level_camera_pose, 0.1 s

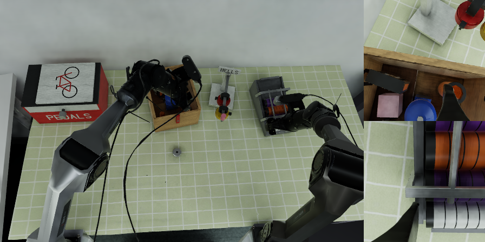R 384 863 384, -5 96 28, 98 0 19, 100. L 48 760 438, 48 85 22, 41 0 -91, 36. Camera 909, 4 91 42, 100 -4 0
R596716346495596528598500519100 L512690360548585522541500409036

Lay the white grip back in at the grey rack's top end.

R596716346495596528598500518070 L512690360548585522541500409035
